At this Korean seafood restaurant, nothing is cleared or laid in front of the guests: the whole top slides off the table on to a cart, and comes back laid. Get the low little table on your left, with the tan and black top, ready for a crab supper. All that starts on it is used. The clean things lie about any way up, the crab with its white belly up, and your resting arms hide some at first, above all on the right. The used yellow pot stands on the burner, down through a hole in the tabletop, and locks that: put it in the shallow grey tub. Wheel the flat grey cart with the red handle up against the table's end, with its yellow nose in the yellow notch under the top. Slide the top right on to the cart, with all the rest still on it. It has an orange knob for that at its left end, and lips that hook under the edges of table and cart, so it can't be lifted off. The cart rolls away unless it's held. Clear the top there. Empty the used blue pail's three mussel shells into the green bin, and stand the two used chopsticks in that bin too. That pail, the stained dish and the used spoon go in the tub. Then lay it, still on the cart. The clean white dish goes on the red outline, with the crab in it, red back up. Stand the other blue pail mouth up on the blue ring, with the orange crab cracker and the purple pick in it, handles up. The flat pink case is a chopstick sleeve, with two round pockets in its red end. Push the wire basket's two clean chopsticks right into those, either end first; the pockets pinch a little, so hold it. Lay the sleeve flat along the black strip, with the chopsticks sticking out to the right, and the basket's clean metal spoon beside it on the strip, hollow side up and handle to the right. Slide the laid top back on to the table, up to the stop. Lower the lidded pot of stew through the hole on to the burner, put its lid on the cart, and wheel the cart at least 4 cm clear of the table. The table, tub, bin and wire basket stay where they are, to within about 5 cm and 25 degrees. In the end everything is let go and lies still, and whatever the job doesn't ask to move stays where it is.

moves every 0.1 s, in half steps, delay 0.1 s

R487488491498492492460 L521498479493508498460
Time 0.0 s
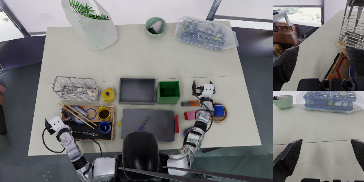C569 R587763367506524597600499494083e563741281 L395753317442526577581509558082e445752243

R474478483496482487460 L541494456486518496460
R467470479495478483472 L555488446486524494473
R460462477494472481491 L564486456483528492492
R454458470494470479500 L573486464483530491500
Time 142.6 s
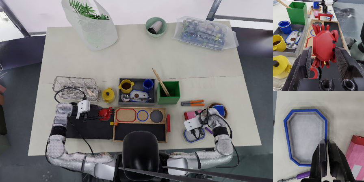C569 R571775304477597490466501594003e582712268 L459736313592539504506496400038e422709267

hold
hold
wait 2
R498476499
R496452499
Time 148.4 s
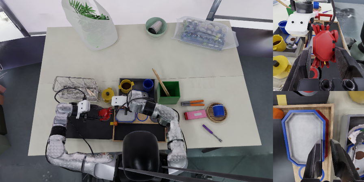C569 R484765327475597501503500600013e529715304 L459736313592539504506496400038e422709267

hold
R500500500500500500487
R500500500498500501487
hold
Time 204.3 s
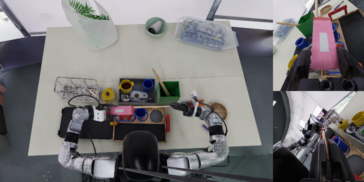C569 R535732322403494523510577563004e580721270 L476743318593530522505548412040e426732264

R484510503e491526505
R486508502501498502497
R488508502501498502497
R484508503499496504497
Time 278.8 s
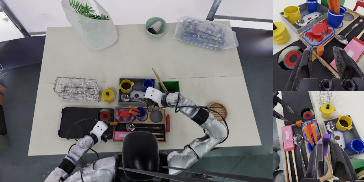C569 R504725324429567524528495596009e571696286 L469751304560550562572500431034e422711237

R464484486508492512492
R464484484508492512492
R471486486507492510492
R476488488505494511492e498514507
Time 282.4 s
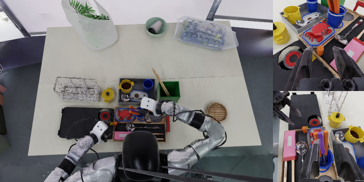C569 R500733320421557523522490597019e574703284 L469751304560550562572500431034e422711237

R560448478
R548470479506486498521
R530492481512472492521
R521510487519464486511
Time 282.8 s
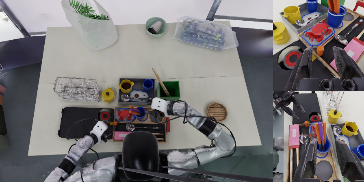C569 R509728316420557518514488598039e578699275 L469751304560550562572500431034e422711237

R530514495523466485500
R530518495522466483500
R532518495522466483500
R530518495522466483500
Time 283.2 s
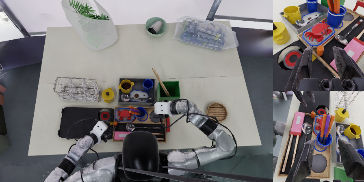C569 R514731314423563509491475596039e579700274 L469751304560550562572500431034e422711237

R532520495522466483500
R532520495522466483500
R529520493522466483500
R529518493522466483500
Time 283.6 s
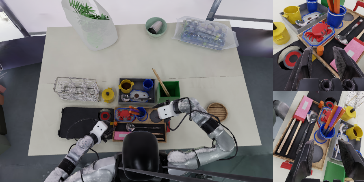C569 R519734313429570502468464588039e579701274 L469751304560550562572500431034e422711237

R529518491520466484500
R531520491520466484500
R531520491520466484500
R529520491520466484500
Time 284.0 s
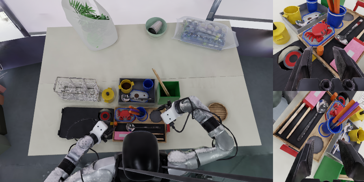C569 R524738311437577498446458573039e579702275 L469751304560550562572500431034e422711237

R529518491521466485500
R529518493521464485500
R529516493520464484500e501514504
R529516493522466483500
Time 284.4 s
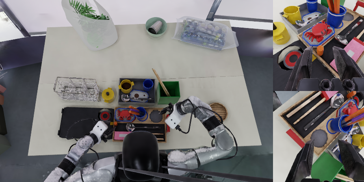C569 R530742310445584494428457554039e579703275 L469751304560550562572500431034e422711237

R530514495523466485500
R530512495525466484500
R528514496523466485500
R518508497514478490500
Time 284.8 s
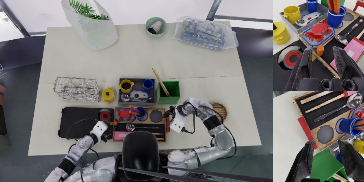C569 R535745309456589496414459531039e579705276 L469751304560550562572500431034e422711237

R516506497512480492500
R515508495512480492500
R517508495512480492500
R510504499509488495500
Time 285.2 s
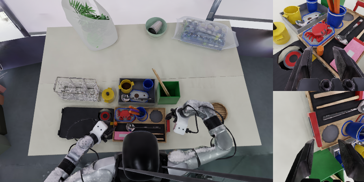C569 R538747308461592497409462517039e579705276 L469751304560550562572500431034e422711237

R510504499507490496500
R512504498509488495500
R514506498510484493500
R514506498510484493500
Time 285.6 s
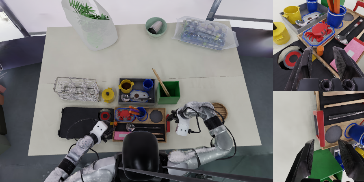C569 R540748307465594500406465507039e579705275 L469751304560550562572500431034e422711237

R508504498507490496500
hold
hold
hold
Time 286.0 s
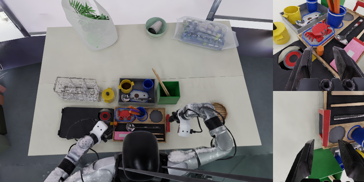C569 R541749308468595501405468501039e579705275 L469751304560550562572500431034e422711237

hold
hold
hold
hold
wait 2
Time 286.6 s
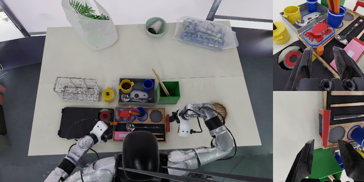C569 R541748307467594501406467502039e579705275 L469751304560550562572500431034e422712237

hold
hold
R490528501 L508524514
R478554502 L517550528
R483552507 L515552521
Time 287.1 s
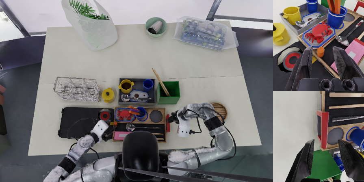C569 R539753306466594499406466502039e579707275 L471753307561548563571502430034e422714240

R486548508 L511562509492496500500
R485550506 L513564509492498500500
R489538505501500498461 L511546507496500501477
R498516507503500497461 L502534493492500502477
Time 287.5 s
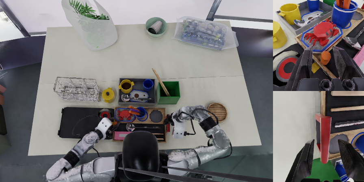C569 R536761307466594500406466502024e579712277 L474761310561548563572500431023e421720246

R503504503503500497476 L500514492497500503488
R501502504502500499486 L499508496497500503495
R499502504502500499486 L499508496497500503495
R499502504502500499486 L499508496497500503495
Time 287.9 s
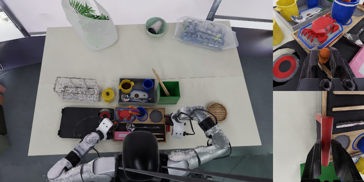C569 R536761307466594500406466502015e579712277 L474762310561549563572500431016e421722246

L499508496497500503505
L499508496
L487504498497498503500
L477502499497496503500
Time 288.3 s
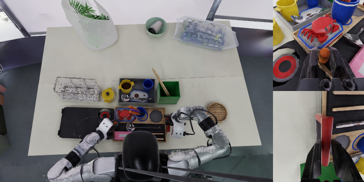C569 R536761307466594500406466502015e579712277 L474762310560549563572500431016e421721246

L456498500497490503500
L442492503497484503500
L427490507497478503500
R504502501 L416490512497474503500
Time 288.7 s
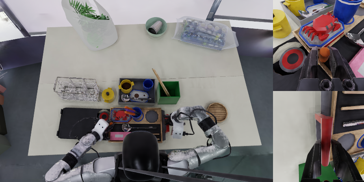C569 R535761307465594500406465501015e579713277 L465762308554552566577499437017e421716243

R504502501 L436490515501480502500
R504502501 L432488516502480501500
R504502501 L423488515501476502500
R504500501 L425484516502476501500
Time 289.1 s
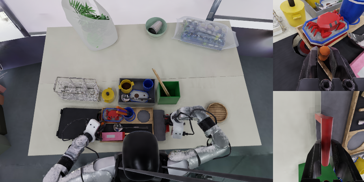C569 R535761307465594500406465501015e579713277 L453763309545555570584499446017e421713240

L424486516502476501500
L417486516502474501500
L421486515502474501500
L415486517503478503500
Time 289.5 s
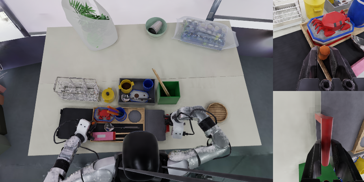C569 R535761307465594500406465501015e579712277 L442762309536558573590498457018e422711237

L411486516503480503500
L417486516503484503500
L415486515503484503500
L412486514501484502500
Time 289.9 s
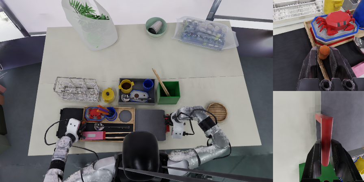C569 R536761307466594500406466501015e579712277 L429762310530559575593498464017e422711237

L419486514501486502500
L419488514501486502500e497514511
L424488512502488501500e498516513
L424488510504486505500
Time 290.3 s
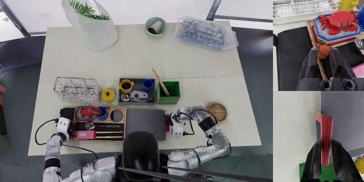C569 R536761307466594501406466501015e579712277 L417762311527561575595496469018e422713239

L446488508504490505500
L461488508503494503500
L465488508503496503500
L461488508503494503500
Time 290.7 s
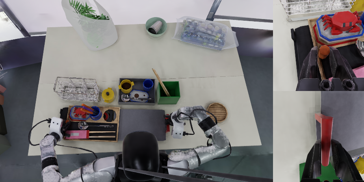C569 R536761307466594501406466501015e579712277 L410762311522562575596497473017e421714241

L465488508503494503500
L471488507503494503500
L473488508503496503500
L473488508503496503500
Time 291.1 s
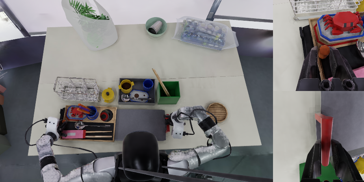C569 R536761307466594501406466501015e579712277 L406762311521562576597497476017e421715243

L473488506
L471488507502494506500
L477488507502496506500
L485488506
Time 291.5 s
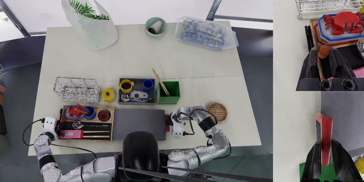C569 R536761307466594501406466501015e579712277 L404762312520563575597497477017e421716244

L490488507
L490488507
L490488507
L490488507
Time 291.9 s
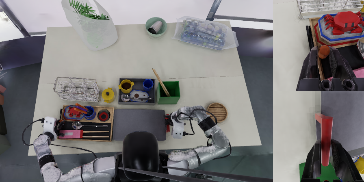C569 R536761307466594501406466501015e579712277 L403762312519563575597498477017e421716244

L493488506
L496490507
L498490507
L500492506
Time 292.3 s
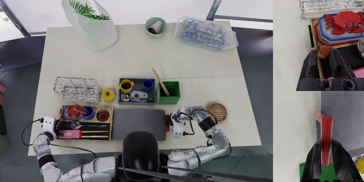C569 R536761307466594501406466501015e579712277 L402762312518563575598498478017e421715244

L500492506
L499492504
L501496504502500499514
L502502501498500501512
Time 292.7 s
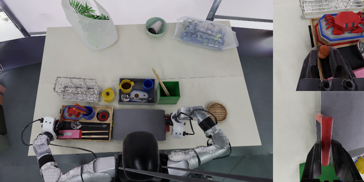C569 R536761307466594501406466501015e579712277 L402761313518562577597500477022e421715245

L505510494493500498506
L507518488491500497500
L507504488493500496500
L507490488493498496500
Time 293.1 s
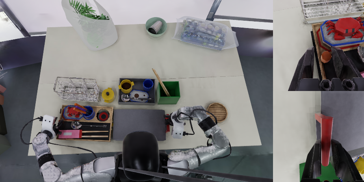C569 R536761307466594501406466501015e579712277 L402760313517562577597501477028e421713245

L505462490494498495500
L507440494496500495500
L534452488502502493510
L563472479510506491510
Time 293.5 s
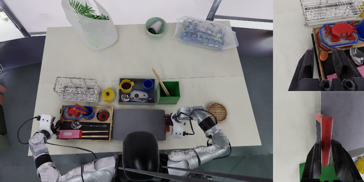C569 R536761307466594501406466501015e579712277 L402751312517563576597501477033e421709241

L581484472512508492506
L559492480508506498500
L561496482506508498500
L569500479507506496500
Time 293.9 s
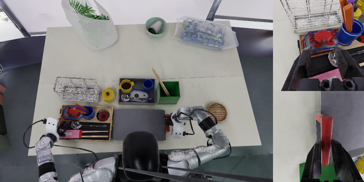C569 R536761307466594501406466501015e579712277 L414747309522555580596500473038e424709232

L581502472509508495500
L559502480505506496500
L560502492507506496500e512520478
L568504503509504495500e509526483
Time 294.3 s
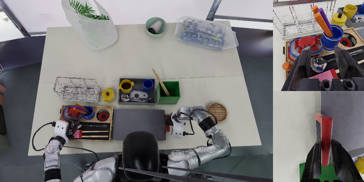C569 R536761307466594501406466501015e579712277 L425745308526548584595501470038e426711227

L583508507510504493500
L560518499502504493500
L559516508504504493500
L562514519507502494500
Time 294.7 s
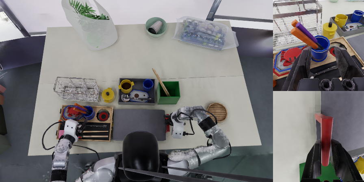C569 R536761307466594501406466501015e579712277 L436744311529539587595501468038e426715227

L577512527508504493500
L556516513502502493500
L553526518493502496500
L558532527487502500500
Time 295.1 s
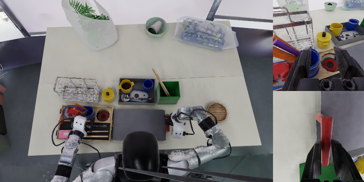C569 R536761307466594501406466501015e579712277 L445742318530531590595502467038e424718233

L568536534484504501500
L552554526468500503500
L537566520456500507500
L520562504459498504500
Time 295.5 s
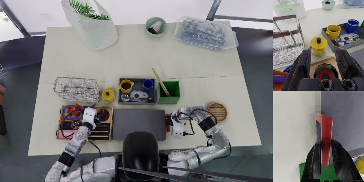C569 R536761307466594501406466501015e579712277 L455744327531540586593504465038e421717245

L510564499459496504500
L508562498460498506500
L508558500461500509500
L503556489468500505500
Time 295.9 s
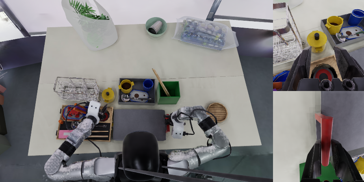C569 R536761307466594501406466501015e579712277 L457749331528554580594502466038e420714255

L504552484470500505500
L505544488475500505500
L508538493476502505500
L505544490475502505500
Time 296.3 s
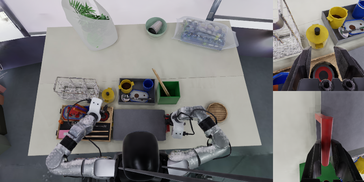C569 R536761307466594501406466501015e579712277 L457752332526562574594501467038e421715260

L506542492475502505500
L506540492476502505500
L507534488480504504500
L506528484487504504500
